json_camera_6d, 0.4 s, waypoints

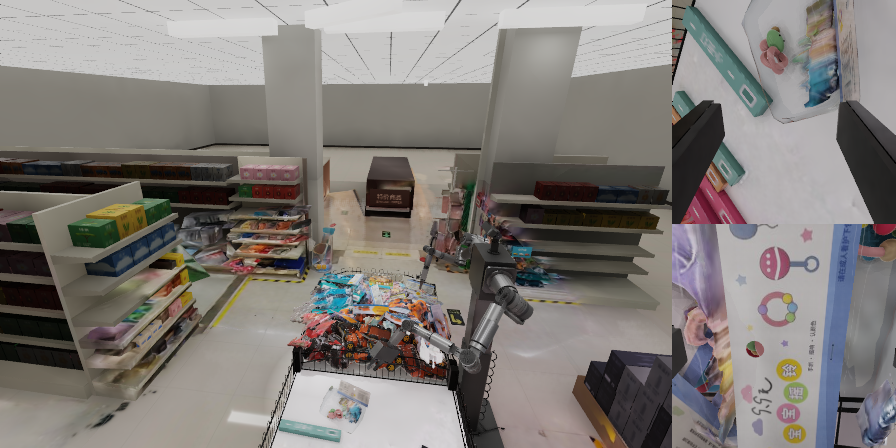R 671 498 2631, -26 96 8, 28 -1 96, 80. L 191 760 1752, -58 80 15, 71 41 58, 44. Camera 1596, 0 -94 -34
{"right": {"position": [0.671, 0.498, 2.631], "rotation": [-0.924, -0.270, 0.271, 0.283, -0.006, 0.959], "gripper": 0.080}, "left": {"position": [0.191, 0.760, 1.752], "rotation": [-0.399, -0.442, 0.804, 0.708, 0.408, 0.576], "gripper": 0.044}}

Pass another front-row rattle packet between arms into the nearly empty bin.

{"right": {"position": [0.659, 0.556, 2.635], "rotation": [-0.928, -0.248, 0.277, 0.293, -0.030, 0.956], "gripper": 0.080}, "left": {"position": [0.192, 0.760, 1.752], "rotation": [-0.399, -0.442, 0.804, 0.708, 0.408, 0.576], "gripper": 0.045}}
